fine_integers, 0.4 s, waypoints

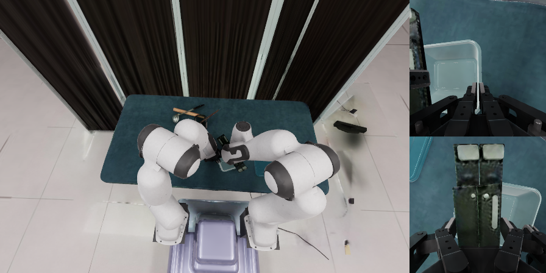R 343 -100 92, 0 1 -100, -51 86 1, 60. L 323 -2 56, -14 -40 -90, -34 88 -34, 3. Camera -193 45 1229, 50 3 -86, 5 -100 -1
34344,-10000,9203,8344,-30277,-107,5984,32306,-154,5628,4550,-28375,5682,332

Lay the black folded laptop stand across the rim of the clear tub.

30886,-9342,8505,7159,-30558,-21,1991,32310,-158,5636,4550,-28371,5672,40
